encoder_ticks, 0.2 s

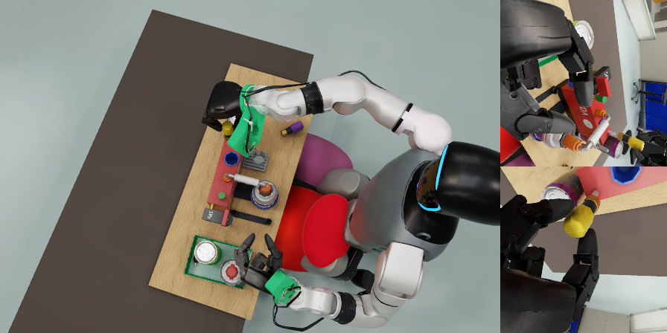R joints -82 -26 71 40 0 31 22, 433 -55 222, -3 5 -100, 92 39 -1, 25, tips 4 68 133, 2 102 125, -42 41 60. L joints 13 24 21 -32 -28 42 -13, 267 163 214, 31 -95 -8, -95 -32 0, 20, tips 5 -71 129, 2 -100 124, -42 -41 59. Camera 259 236 1110, 9 -24 -97, -93 -36 0
1113,1752,2853,2501,2048,2405,2301,25,4,68,133,2,102,125,-42,41,60,2192,2318,2285,1687,1733,2529,1899,20,5,-71,129,2,-100,124,-42,-41,59

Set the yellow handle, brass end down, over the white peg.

1116,1753,2859,2500,2038,2401,2303,0,4,68,132,2,103,125,-42,41,60,2192,2318,2285,1687,1733,2529,1899,26,5,-71,129,2,-100,124,-42,-41,59
